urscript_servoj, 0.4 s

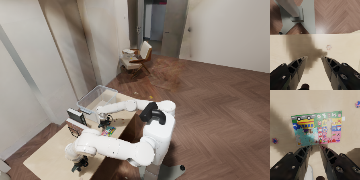R joints -7 -99 -50 -24 4 -53 43, 548 -20 36, 3 1 -100, 2 100 1, 27. L joints -32 -62 91 -84 26 -36 2, 420 361 72, 0 0 -100, -8 100 0, 39. Camera -158 501 1169, 43 -67 -61, -84 -54 0
servoj([-0.1159, -1.7354, -0.8664, -0.4170, 0.0665, -0.9198, 0.7464]) # right
rq_move(175) # right
servoj([-0.5589, -1.0751, 1.5949, -1.4736, 0.4495, -0.6326, 0.0383]) # left
rq_move(140) # left

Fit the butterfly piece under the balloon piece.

servoj([-0.0629, -1.6194, -0.8623, -0.5202, 0.1052, -0.9121, 0.7755]) # right
rq_move(172) # right
rq_move(137) # left
